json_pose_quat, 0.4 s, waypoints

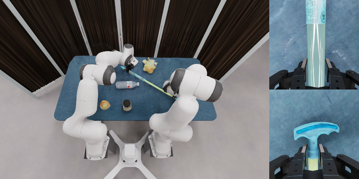R 350 -417 50, 1 1 -100, -80 60 0, 18. L 653 -5 50, -1 0 -100, -80 60 0, 27. Camera -193 -18 1162, 49 -3 -87, -2 -100 2
{"right": {"position": [0.350, -0.417, 0.050], "rotation": [0.004, -0.448, 0.894, 0.002], "gripper": 0.018}, "left": {"position": [0.653, -0.005, 0.050], "rotation": [0.003, 0.445, -0.896, -0.001], "gripper": 0.027}}

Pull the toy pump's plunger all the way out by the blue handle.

{"right": {"position": [0.351, -0.417, 0.048], "rotation": [0.000, -0.449, 0.893, -0.002], "gripper": 0.000}, "left": {"position": [0.652, -0.003, 0.048], "rotation": [0.004, 0.447, -0.894, -0.001], "gripper": 0.000}}
